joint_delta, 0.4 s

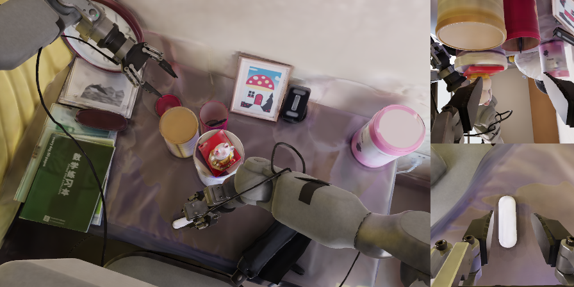R joints -2 54 -81 94 17 -3 -42, 220 22 62, -33 48 -81, 80 59 2, 40. L joints -10 -50 70 -46 121 27 -82, 508 155 240, -23 -84 -50, 96 -26 0, 59. Camera 159 -82 1090, 27 9 -96, 30 -95 0

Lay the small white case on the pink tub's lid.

R493504497490496506505499 L500500500500500500500501
